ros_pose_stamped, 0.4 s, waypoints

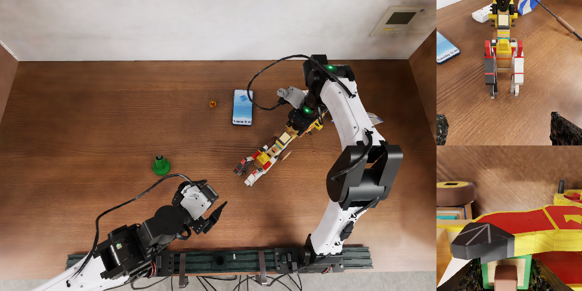R 398 -247 126, 3 0 -100, 66 -75 2, 31. L 161 30 203, 60 -69 -41, -76 -65 -1, 74. Camera 14 29 860, 39 -2 -92, -2 -100 1
right_pose: {position: {x: 0.3981, y: -0.2468, z: 0.1265}, orientation: {x: 0.935, y: 0.353, z: 0.016, w: 0.007}}
right_gripper: {position: 0.0309}
left_pose: {position: {x: 0.1609, y: 0.0303, z: 0.2034}, orientation: {x: 0.763, y: -0.353, z: 0.495, w: 0.221}}
left_gripper: {position: 0.0742}

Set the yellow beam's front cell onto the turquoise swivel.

right_pose: {position: {x: 0.3989, y: -0.2493, z: 0.1163}, orientation: {x: 0.935, y: 0.353, z: 0.002, w: 0.012}}
right_gripper: {position: 0.0000}
left_pose: {position: {x: 0.1608, y: 0.0303, z: 0.2035}, orientation: {x: 0.763, y: -0.353, z: 0.495, w: 0.221}}
left_gripper: {position: 0.0740}
